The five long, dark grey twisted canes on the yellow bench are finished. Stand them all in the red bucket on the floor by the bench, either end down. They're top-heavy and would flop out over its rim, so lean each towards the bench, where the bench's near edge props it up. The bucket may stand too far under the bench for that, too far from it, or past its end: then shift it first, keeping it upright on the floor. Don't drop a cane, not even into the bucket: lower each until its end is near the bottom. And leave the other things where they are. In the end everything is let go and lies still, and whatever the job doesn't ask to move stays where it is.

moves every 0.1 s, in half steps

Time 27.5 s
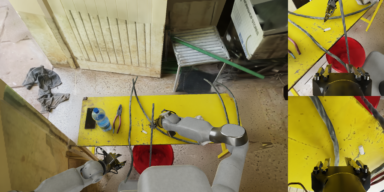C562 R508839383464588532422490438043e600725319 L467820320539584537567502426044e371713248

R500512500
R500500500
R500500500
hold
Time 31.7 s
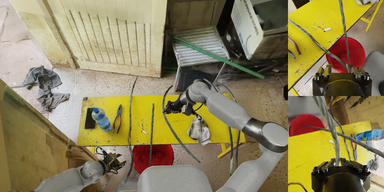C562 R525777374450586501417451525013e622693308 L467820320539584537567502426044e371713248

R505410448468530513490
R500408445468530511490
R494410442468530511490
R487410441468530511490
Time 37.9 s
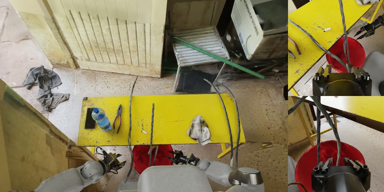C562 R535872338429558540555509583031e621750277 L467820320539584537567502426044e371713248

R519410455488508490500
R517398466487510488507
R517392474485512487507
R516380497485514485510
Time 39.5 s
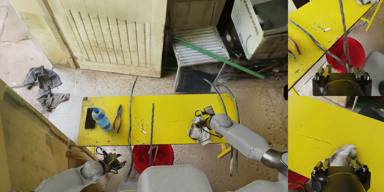C562 R585818377486593533592500540043e638706284 L467820320539584537567502426044e371713248

R625502576492522490500
R629504569490524492500
R635504567490524492500
R640504560490524490500
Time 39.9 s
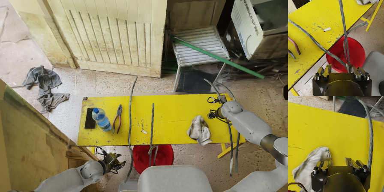C562 R609820389495596526597498525043e632698296 L467820320539584537567502426044e371713248

R641502556489524488500e441458580
R620498546492520490500e444470571
R605492541496514489500
R571496528496510493500
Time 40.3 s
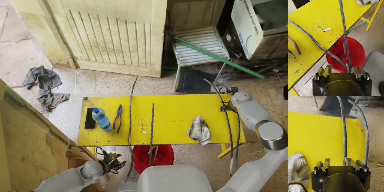C562 R629820398503598521599494513043e622693308 L467820320539584537567502426044e371713248

R546498517497508495500e470496531
R524498507
R511496506
R503498503
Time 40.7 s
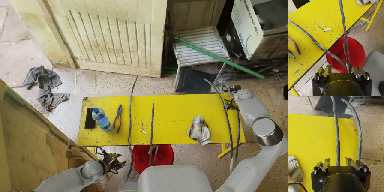C562 R634820399505598519599493510043e619693312 L467820320539584537567502426044e371713248

hold
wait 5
R504522499500500502500
R510544498501502504500
R514560497
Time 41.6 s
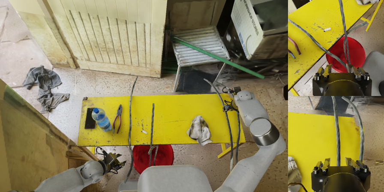C562 R635826399504598519599494510043e617697313 L467820320539584537567502426044e371713248

R513562505
R508550507e466542524
R508538507e470532521
R509522506
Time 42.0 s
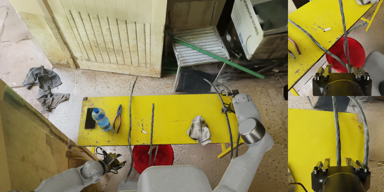C562 R635835400503598520599495510043e612705317 L467820320539584537567502426044e371713248

R507516503
R506508501500502502460
R502504500500502502460
R502500502500500500469
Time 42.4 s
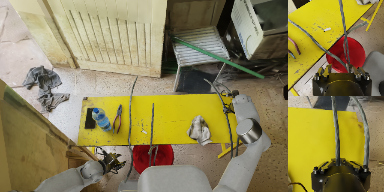C562 R636837400503598519599495509012e611708317 L467820320539584537567502426044e371713248

R500498502500500500488
R500498502500500500488
R500500500500500500488
R500480500
R500460500502500500490
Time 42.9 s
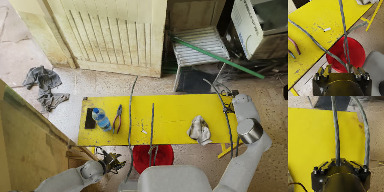C562 R636835400503598520599495509013e612705316 L467820320539584537567502426044e371713248

R505438495510500500490
R504430481513500501490e549406461
R495444475511500504490e538422465
R490460480509498502490
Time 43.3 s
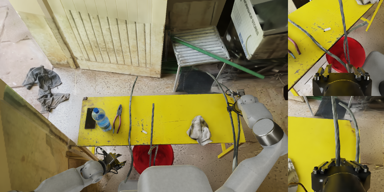C562 R637822398503596528599494509013e620691311 L467820320539584537567502426044e371713248

R495482485
R499496494
hold
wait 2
R479490490502500502490
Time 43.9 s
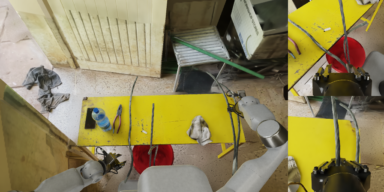C562 R636820397503596529599495509013e622687307 L467820320539584537567502426044e371713248

R461482482507502503490
R430470468511504506490
R406462455512506508490
R386456447515504511490
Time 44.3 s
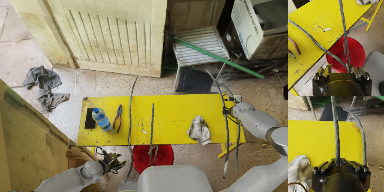C562 R624813391502592538600496504013e629681297 L467820320539584537567502426044e371713248

R382454443517504511490
R376458438521504510490
R371458440522502508490
R371466442524502507490
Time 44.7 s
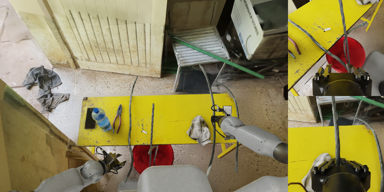C562 R602804380501585553600500499013e637679285 L467820320539584537567502426044e371713248

R374470447528500508490e520532467
R381482452528500508490e510536492
R388492456526502507490
R392500462524500507490
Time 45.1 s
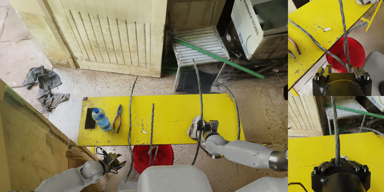C562 R580799373499570571600504497013e637686286 L467820320539584537567502426044e371713248

R392506464524498509490
R394518465522500510490
R392524466519500510490e456590571
R396532465517500511490e461608549
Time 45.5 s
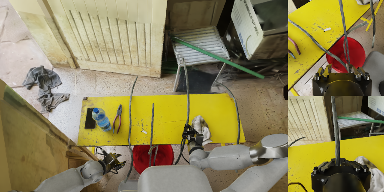C562 R558802367496556583599511498013e628698301 L467820320539584537567502426044e371713248

R409538466515502513490
R415546465513500512490
R423550465514500509490e457618509
R431560455515498505490e471640471
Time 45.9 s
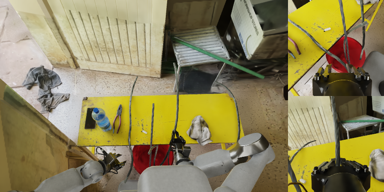C562 R541810361491545589598519500013e617722307 L467820320539584537567502426044e371713248

R444572447513500503490
R450584439515498501490
R456590436518496498490e461634424
R473606432513496493490e465620413
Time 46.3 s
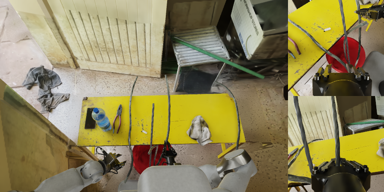C562 R529826348488533594598519506013e610748296 L467820320539584537567502426044e371713248

R480612437510494490490
R488606452510492488490
R494604460507492486490e473570410
R502596473505494487490
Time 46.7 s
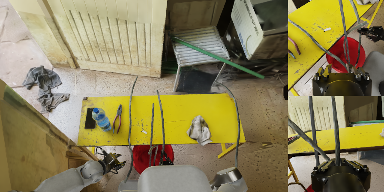C562 R526846338484528595599511513013e603765279 L467820320539584537567502426044e371713248

R506590480505494487490
R502578489505492487490e472540426
R506574491503494487490e471536431
R507566494502496489490
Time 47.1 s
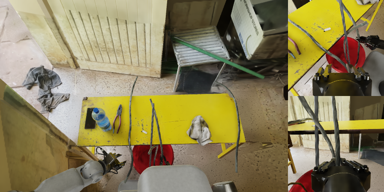C562 R525862336481527595598502519013e597773265 L467820320539584537567502426044e371713248

R503560495502496491490
R500546498505496493490e467524440
R503536495503498493490
R507520496
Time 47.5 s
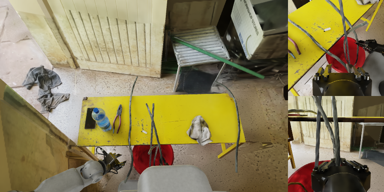C562 R525870335480525595598498522013e591777256 L467820320539584537567502426044e371713248

R502506500
hold
hold
hold
R498500500500500500519
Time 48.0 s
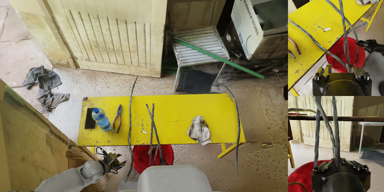C562 R525871335480525595598497522014e590777256 L467820320539584537567502426044e371713248

R498500500500500500519
R498500500500500500516
R500500500500500500505
hold
